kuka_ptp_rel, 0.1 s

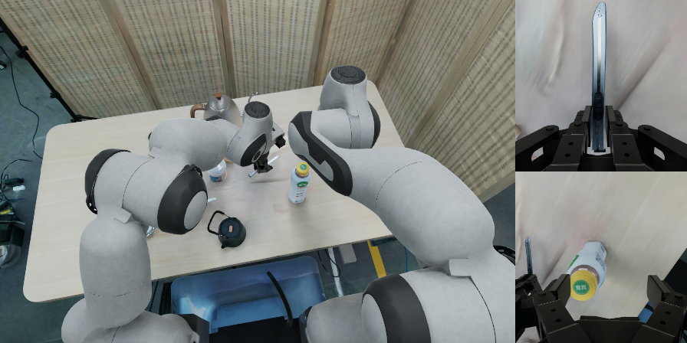R joints 7 -18 -4 -141 -1 123 13, 435 -228 280, 0 0 -100, -81 -59 0, 70. L joints -20 31 -10 -114 9 144 -26, 535 -48 66, 1 0 -100, -82 -58 -1, 12. Camera -41 -26 1096, 48 -2 -88, -6 -100 -1

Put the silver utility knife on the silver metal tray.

R: GRIP(70.3)
L: PTP_REL {A1 0.03, A2 -0.24, A3 -0.04, A4 -0.03, A5 -0.04, A6 -0.22, A7 0.05}
L: GRIP(0.0)
